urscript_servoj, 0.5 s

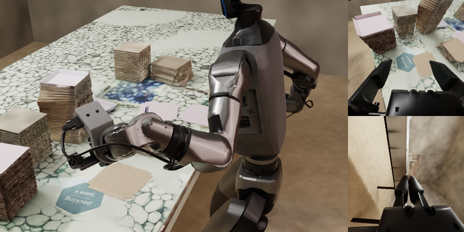R joints 39 -23 -27 31 -89 -40 -73, 47 -315 4, 100 2 -9, 9 -1 100, 1. L joints 1 58 53 -1 -11 46 -85, 231 340 147, 71 -42 -57, -48 -88 5, 82. Camera -174 975 620, 30 -83 -47, -94 -33 0
servoj([0.6888, -0.4041, -0.4663, 0.5335, -1.5615, -0.7031, -1.2809]) # right
rq_move(252) # right
servoj([0.0239, 1.0096, 0.9319, -0.0176, -0.1933, 0.8017, -1.4773]) # left
rq_move(0) # left

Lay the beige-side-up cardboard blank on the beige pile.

servoj([0.7745, -0.3938, -0.5098, 0.3598, -1.4709, -0.7438, -1.1548]) # right
rq_move(255) # right
